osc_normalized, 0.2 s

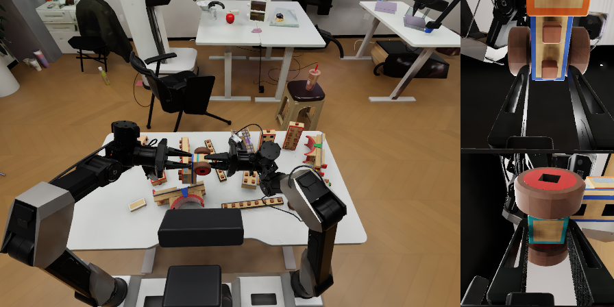R 295 -7 292, -4 99 14, -1 14 -99, 31. L 293 54 304, 4 -96 -26, 100 4 0, 34. Camera -86 -54 804, 62 -4 -78, -4 -100 1

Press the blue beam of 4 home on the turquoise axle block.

[-0.024, -0.035, 0.090, 0.024, -0.035, 0.001, 1.00, -0.003, 0.101, 0.009, 0.001, -0.012, -0.009, 0.24]
